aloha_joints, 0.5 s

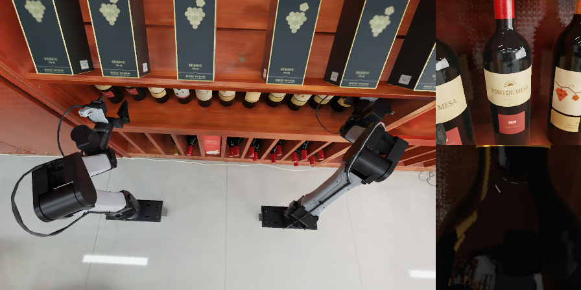R joints -34 124 67 57 -25 0, 519 -569 160, 99 -16 -1, -16 -99 0, 71. L joints 26 88 19 69 31 0, 373 386 175, 100 -8 0, -8 -100 0, 90. Camera -10 -14 837, 33 0 -94, 5 -100 1
[0.448, 1.536, 0.330, 1.206, 0.533, 0.000, 0.92, -0.600, 2.171, 1.177, 0.986, -0.435, -0.003, 0.72]

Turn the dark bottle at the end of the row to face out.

[0.448, 1.536, 0.330, 1.206, 0.533, 0.000, 0.92, -0.600, 2.167, 1.173, 0.988, -0.438, 0.001, 0.93]
